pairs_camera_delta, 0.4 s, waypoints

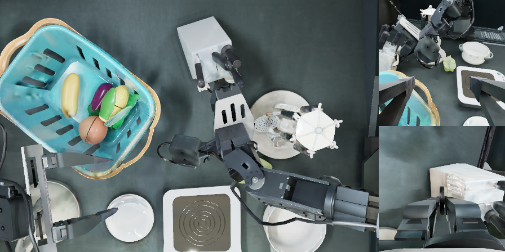R 55 -70 664, -24 -70 67, -18 -65 -74, 6. L -122 89 544, 92 -12 36, 13 99 -1, 69. Camera 738, 3 5 -100

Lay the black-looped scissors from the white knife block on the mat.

R: position x=+16 y=+50 z=-45 rotation rx=+0.1 ry=-0.6 rz=-0.7 grip=-6 | L: position x=+0 y=+0 z=+0
